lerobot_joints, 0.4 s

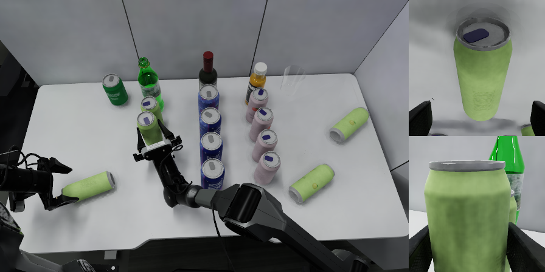R joints 62 150 -97 41 -63 -27, 416 170 120, 91 40 10, 40 -91 0, 58. L joints 41 99 -51 -34 62 -49, 253 390 92, 18 -47 -87, 93 36 0, 87. Camera -3 11 870, 46 -1 -89, -2 -100 0
{"right_j1.pos": 62.1, "right_j2.pos": 150.4, "right_j3.pos": -96.5, "right_j4.pos": 40.9, "right_j5.pos": -63.4, "right_j6.pos": -27.0, "right_grip.pos": 58, "left_j1.pos": 40.7, "left_j2.pos": 98.9, "left_j3.pos": -51.0, "left_j4.pos": -34.4, "left_j5.pos": 62.1, "left_j6.pos": -48.8, "left_grip.pos": 87}

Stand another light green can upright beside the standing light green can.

{"right_j1.pos": 62.0, "right_j2.pos": 154.1, "right_j3.pos": -98.6, "right_j4.pos": 40.8, "right_j5.pos": -63.7, "right_j6.pos": -25.7, "right_grip.pos": 42, "left_j1.pos": 40.7, "left_j2.pos": 98.9, "left_j3.pos": -51.0, "left_j4.pos": -34.4, "left_j5.pos": 62.1, "left_j6.pos": -48.8, "left_grip.pos": 88}
